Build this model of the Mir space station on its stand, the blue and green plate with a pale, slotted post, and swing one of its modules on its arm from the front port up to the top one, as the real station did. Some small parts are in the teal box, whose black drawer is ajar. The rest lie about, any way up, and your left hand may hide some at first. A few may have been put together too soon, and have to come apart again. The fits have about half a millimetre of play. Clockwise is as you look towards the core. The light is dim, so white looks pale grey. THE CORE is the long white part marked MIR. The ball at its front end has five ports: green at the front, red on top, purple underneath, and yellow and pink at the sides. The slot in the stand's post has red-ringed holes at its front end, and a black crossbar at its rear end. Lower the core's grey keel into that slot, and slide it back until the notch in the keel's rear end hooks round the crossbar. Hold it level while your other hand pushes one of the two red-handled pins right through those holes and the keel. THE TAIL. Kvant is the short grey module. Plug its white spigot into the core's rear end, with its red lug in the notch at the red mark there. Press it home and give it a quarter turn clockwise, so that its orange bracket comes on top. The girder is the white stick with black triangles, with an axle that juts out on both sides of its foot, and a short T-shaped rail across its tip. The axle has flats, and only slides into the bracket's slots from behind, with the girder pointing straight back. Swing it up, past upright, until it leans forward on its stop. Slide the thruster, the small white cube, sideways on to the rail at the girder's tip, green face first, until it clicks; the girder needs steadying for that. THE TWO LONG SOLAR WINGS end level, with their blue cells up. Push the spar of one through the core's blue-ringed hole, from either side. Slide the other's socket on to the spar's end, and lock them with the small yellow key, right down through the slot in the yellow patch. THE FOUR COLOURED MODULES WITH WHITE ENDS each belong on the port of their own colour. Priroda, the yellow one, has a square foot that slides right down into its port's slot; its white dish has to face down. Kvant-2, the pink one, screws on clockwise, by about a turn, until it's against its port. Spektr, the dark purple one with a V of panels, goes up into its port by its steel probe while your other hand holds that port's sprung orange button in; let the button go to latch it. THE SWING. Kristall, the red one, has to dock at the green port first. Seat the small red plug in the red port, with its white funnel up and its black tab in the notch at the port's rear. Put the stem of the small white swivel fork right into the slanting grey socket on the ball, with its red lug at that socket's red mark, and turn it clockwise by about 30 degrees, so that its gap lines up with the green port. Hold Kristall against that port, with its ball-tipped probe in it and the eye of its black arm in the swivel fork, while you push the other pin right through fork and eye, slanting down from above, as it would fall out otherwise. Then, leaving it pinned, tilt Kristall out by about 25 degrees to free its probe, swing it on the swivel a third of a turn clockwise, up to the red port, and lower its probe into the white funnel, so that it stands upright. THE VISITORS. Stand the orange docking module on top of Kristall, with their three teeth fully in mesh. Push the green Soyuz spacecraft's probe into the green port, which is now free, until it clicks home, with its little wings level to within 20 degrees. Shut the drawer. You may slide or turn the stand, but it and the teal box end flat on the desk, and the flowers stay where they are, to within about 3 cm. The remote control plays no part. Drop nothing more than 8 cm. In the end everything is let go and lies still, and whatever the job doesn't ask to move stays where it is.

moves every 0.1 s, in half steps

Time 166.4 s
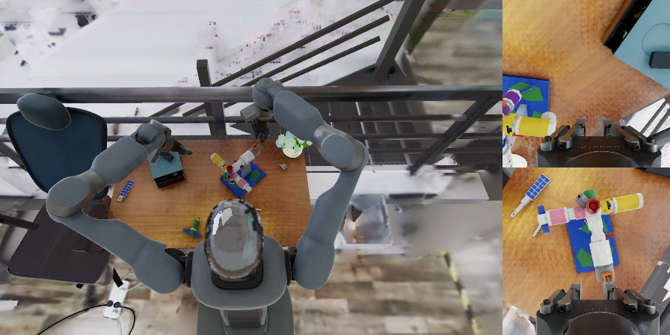C561 R509763426494600501446496584031e570674357 L430790430529591531422503562021e369694328

R503548438497516510500 L445510492494516517500e527454507
R503548438499518510500e547496473 L443510491494516517500
R502528462500510504500e522492482 L464504498497508510500
R505528460498508504500 L473514493495508507500
R501538456497516508500 L468526484492514513500e540458519
